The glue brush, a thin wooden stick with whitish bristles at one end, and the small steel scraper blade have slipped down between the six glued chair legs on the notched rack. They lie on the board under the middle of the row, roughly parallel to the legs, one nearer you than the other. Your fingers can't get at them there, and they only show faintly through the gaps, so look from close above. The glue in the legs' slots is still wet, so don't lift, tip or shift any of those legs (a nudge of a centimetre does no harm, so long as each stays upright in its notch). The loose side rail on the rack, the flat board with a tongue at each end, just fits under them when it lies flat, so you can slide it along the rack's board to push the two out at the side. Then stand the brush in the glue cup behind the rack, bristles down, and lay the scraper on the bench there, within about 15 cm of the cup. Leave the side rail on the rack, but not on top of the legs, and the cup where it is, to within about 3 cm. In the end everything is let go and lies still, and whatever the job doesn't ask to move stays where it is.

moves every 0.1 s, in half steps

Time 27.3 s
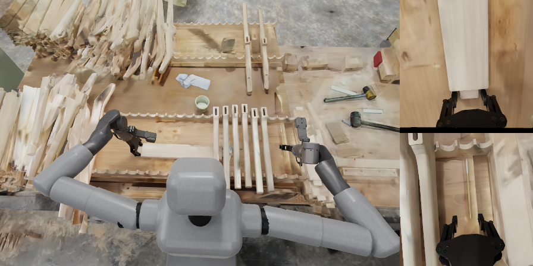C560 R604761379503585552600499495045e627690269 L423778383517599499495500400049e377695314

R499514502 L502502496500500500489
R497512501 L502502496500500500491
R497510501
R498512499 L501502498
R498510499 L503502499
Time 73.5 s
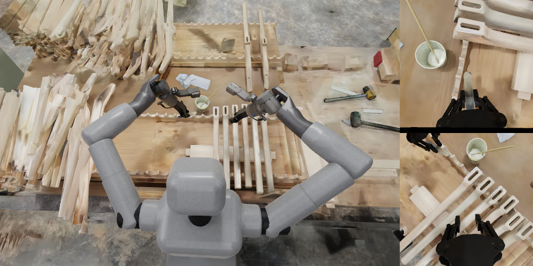C560 R538734403462587532565500576033e610667318 L485756424544589512525501403018e414682351

L486490524499482497490
L487494527501478498490
L487498527501474498490
L487500527499474497490
L490502526498472499490
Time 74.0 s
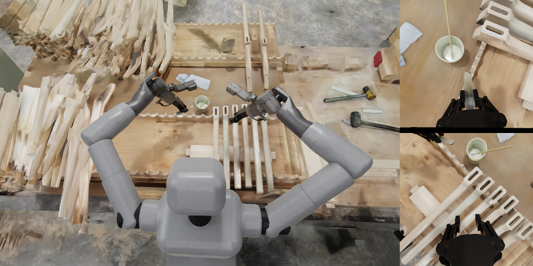C560 R538734403462587532565500576033e610667318 L482754431542588521545500411018e413684351

L489504528500468500490
L491506527500470500490
L493510523498470499490
L492512525498470499490
L495514524500472500490e513502506
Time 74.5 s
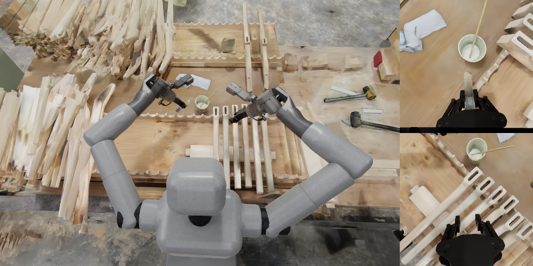C560 R538734403462587532565500576033e610667318 L480755438535588533568500427018e413688352

L497514525500472500490e514496507
L491514527501472503490
L491512527500472500490
L495516524500474500490
L495514524500474500490e524498510
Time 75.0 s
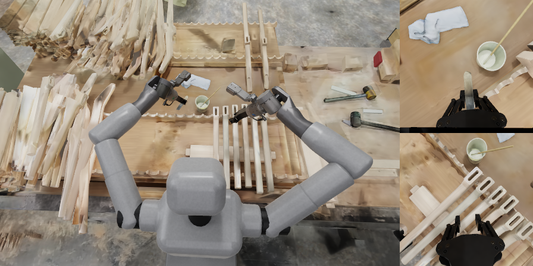C560 R538734403462587532565500576033e610667318 L478757445526587541585500447018e417689354

L498514523500472500490e529494510
L489514528501470503490
L491514527499472502490
L494522522499472502490
L497524521500472500490
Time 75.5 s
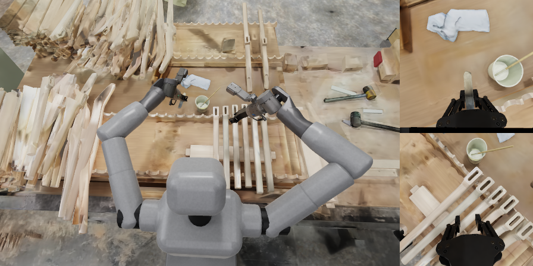C560 R538734403462587532565500576033e610667318 L476760451515587546595500469018e423689356

L498530513500486500490
L500532509
L499534506e501538507
L499534506e501540507
L502536501
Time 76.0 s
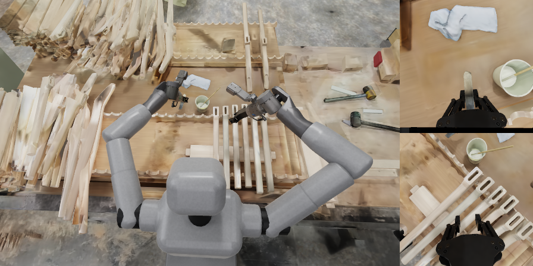C560 R538734403462587532565500576033e610667318 L476767454512587548597500474018e425696358

L500534500
L503534499
L502536501
L500538500
L500538500
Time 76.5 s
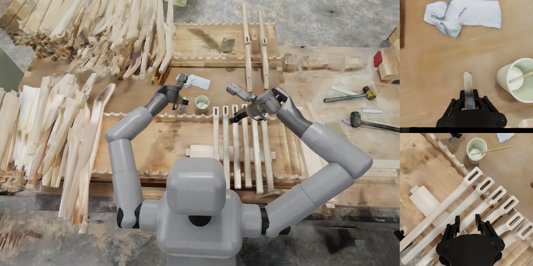C560 R538734403462587532565500576033e610667318 L476774455513587548597500475018e426700359

L500536500e504528502
L500530500e504526502
L504526497
L501520498
L503520499
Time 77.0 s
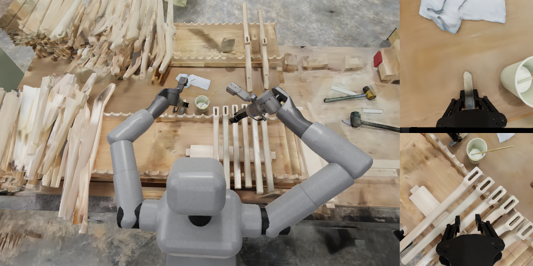C560 R538734403462587532565500576033e610667318 L476780455513587547597500475018e426704359

L501520498
L501522498
L501516498
L501510498
L500510496497500501515
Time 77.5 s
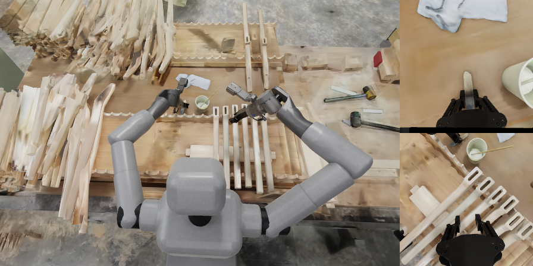C560 R538734403462587532565500576033e610667318 L476782455513587548597500475018e427705359

L500510496497500501515
L500508496499500502513
L501506498
L502504496
hold
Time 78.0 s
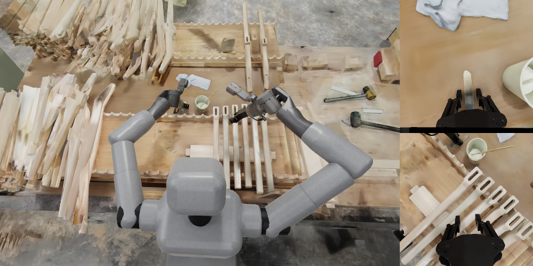C560 R538734403462587532565500576033e610667318 L476783455512587547597500475031e427705360

hold
L495462496
L494424490
L490398488
L488402479
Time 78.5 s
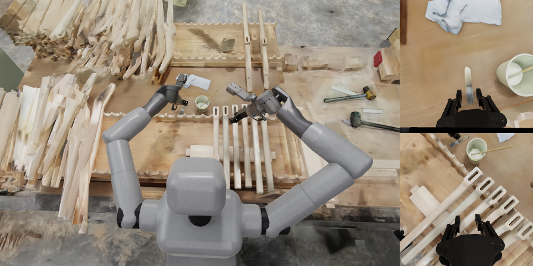C560 R538734403462587532565500576033e610667318 L475772452512588546597500475031e423700358

L478404463
L474402452
L474404449e439470466
L475408450e445474467
L489444472
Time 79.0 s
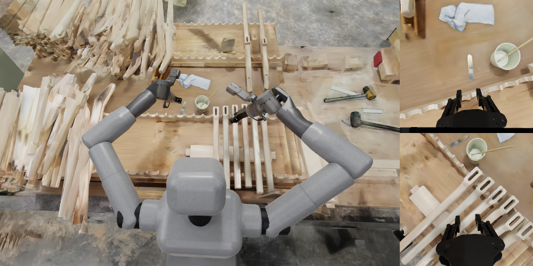C560 R538734403462587532565500576033e610667318 L469751440511588546597500475031e410691351

L496476494
L500496500
L497496501
L497496501
L499496502
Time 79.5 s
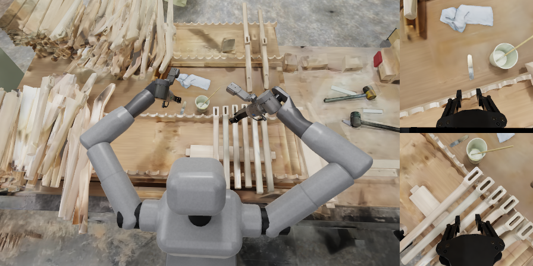C560 R538734403462587532565500576033e610667318 L468748439512588547597500475031e409690350

L499496502
hold
hold
hold
hold
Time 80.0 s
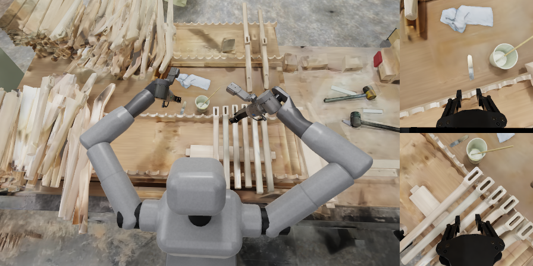C560 R538734403462587532565500576033e610667318 L468748440512587547597500475031e409690350

hold
hold
hold
hold
hold
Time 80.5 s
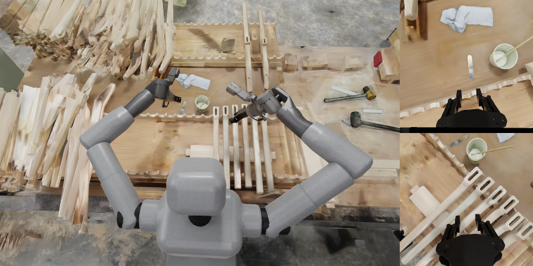C560 R538734403462587532565500576033e610667318 L468748440512587547597500475031e409690350

done
